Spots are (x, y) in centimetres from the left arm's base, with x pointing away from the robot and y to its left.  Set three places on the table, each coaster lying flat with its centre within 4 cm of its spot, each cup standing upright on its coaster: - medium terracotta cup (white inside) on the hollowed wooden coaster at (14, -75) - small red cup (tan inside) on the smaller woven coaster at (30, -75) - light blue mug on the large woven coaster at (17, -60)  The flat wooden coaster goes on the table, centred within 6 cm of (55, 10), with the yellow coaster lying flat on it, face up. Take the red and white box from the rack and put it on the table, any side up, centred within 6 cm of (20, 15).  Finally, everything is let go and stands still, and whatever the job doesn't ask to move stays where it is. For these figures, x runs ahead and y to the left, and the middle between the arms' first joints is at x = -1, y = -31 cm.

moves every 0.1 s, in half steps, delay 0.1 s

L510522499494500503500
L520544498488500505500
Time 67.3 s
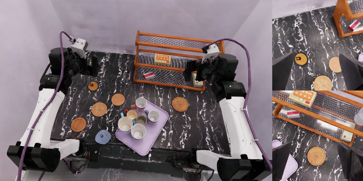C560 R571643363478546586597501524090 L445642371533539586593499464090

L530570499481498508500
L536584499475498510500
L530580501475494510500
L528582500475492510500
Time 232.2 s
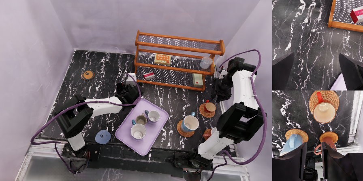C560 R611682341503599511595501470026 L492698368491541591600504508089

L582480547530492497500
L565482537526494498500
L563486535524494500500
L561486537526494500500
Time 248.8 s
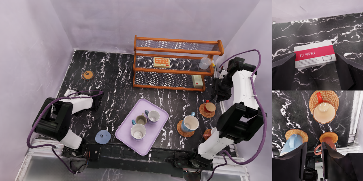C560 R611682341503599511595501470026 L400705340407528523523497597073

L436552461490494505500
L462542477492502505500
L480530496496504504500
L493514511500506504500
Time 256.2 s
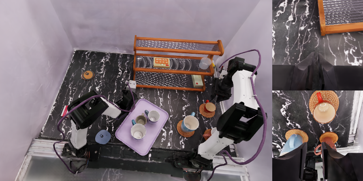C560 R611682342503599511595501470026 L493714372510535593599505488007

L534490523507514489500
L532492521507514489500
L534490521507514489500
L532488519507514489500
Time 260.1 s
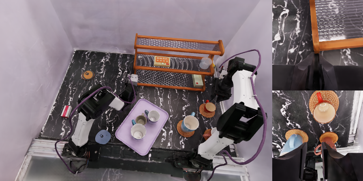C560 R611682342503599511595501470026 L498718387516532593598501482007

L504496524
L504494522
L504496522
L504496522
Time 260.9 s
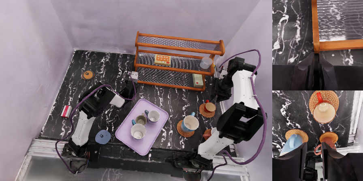C560 R611682342503599511595501470026 L498718392517532593598501482007

L501496514
L503496510
L503496510
L503496510
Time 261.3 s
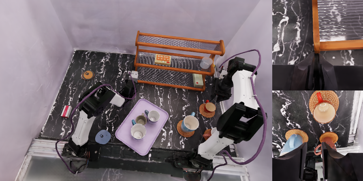C560 R611682342503599511595501470026 L498718393517532593598501482007

L503496508
L503496506
L502496502
L502496502
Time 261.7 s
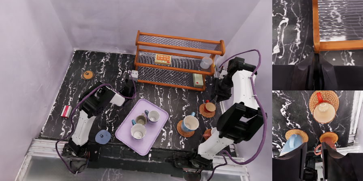C560 R611682342503599511595501470026 L498718394517532593598501482007

hold
L500496500
hold
L502496500
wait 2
L499492494
L499486488
L497482484502500498508
L496478478502500498508
L495466470502500498520
L493454462502500498515
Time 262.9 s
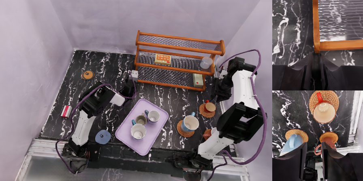C560 R611682342503599511595501470026 L498718393517533593598502482019

L490442457502500498527
L484440451500500500518
L470444436498500502534
L457450425494500505523
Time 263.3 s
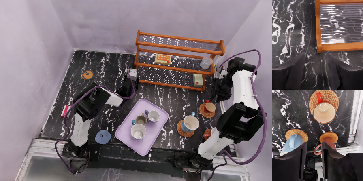C560 R611682342503599511595501470026 L496708391518529594598500482048

L449452418494498505538
L445450418494498505524
L460470437494498505517
L474496454492498505500
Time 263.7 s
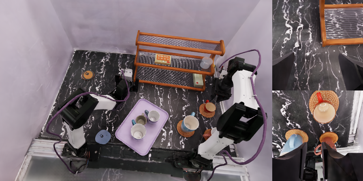C560 R611682342503599511595501470026 L490697383518528594598499481089

L487520467491498507500
L489538469489500509500
L489534471491498507500
L492532473491498507500
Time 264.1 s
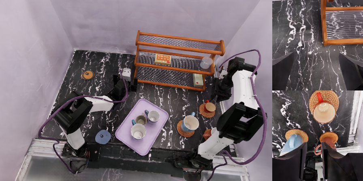C560 R611682342503599511595501470026 L489695381518528594598499482089

L494524476492498505500
L495510486
L495500494
L496494500
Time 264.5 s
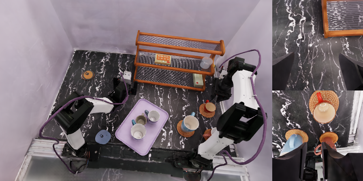C560 R611682342503599511595501470026 L488699378517533593598502482089

L500488502
L502490502
L502492502
L500496502
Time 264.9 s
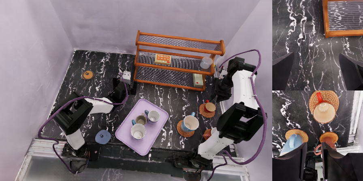C560 R611682342503599511595501470026 L487699378516532593598501483089

hold
hold
hold
hold
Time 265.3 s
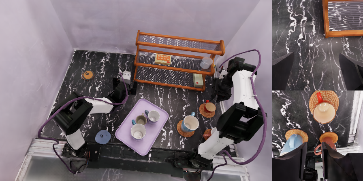C560 R611682342503599511595501470026 L487699378516532593598501483089

hold
hold
hold
hold
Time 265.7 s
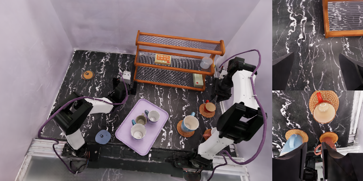C560 R611682342503599511595501470026 L487699378516532593598501483089

hold
hold
hold
hold
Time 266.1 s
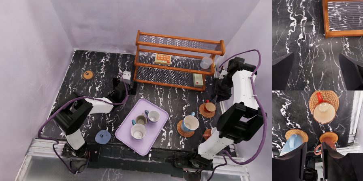C560 R611682342503599511595501470026 L487699378516532593598501483089

done
